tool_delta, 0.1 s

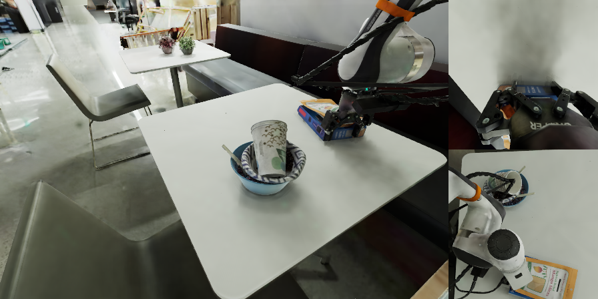R 367 409 591, 1 100 2, -99 1 -14, 89. Camera 422, -2 60 80, 100 4 0

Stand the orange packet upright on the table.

R464517504500502522500
